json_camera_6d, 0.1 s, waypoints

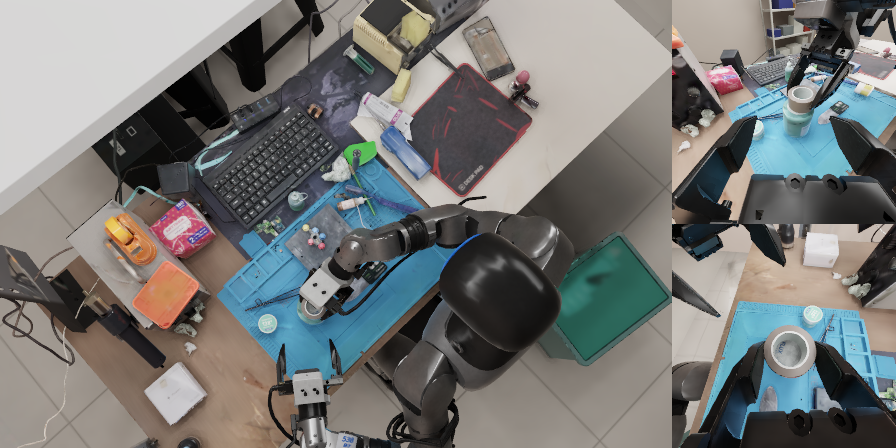R -42 158 1089, -47 72 51, -76 -62 17, 49. L -52 226 1049, -10 -86 51, 99 -10 4, 81. Camera 1201, 0 -21 -98
{"right": {"position": [-0.042, 0.158, 1.089], "rotation": [-0.439, 0.313, -0.842, -0.763, -0.624, 0.166], "gripper": 0.049}, "left": {"position": [-0.052, 0.226, 1.049], "rotation": [-0.015, -0.509, -0.861, 0.994, -0.098, 0.041], "gripper": 0.081}}

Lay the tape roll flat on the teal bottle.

{"right": {"position": [-0.047, 0.159, 1.085], "rotation": [-0.419, 0.311, -0.853, -0.763, -0.630, 0.145], "gripper": 0.007}, "left": {"position": [-0.053, 0.226, 1.049], "rotation": [-0.009, -0.512, -0.859, 0.994, -0.096, 0.048], "gripper": 0.082}}
